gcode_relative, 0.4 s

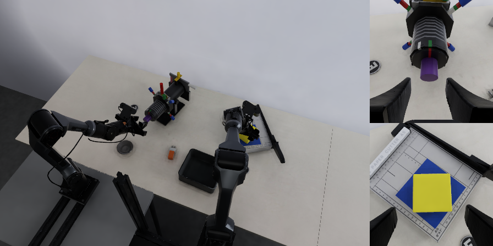R 456 -275 136, 45 -19 -87, -38 -92 0, 89. L 337 172 124, 78 -20 -60, -26 -97 -1, 45. Camera -275 -278 1154, 54 21 -82, 36 -93 0

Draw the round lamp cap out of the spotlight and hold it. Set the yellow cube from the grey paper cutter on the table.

T1 G91 G1 X5.4 Y-2.8 Z-9.5 A0.0 B0.0 C0.0 S87.8
T2 G91 G1 X9.2 Y-2.7 Z-5.1 A-0.3 B-0.1 C0.1 S43.6
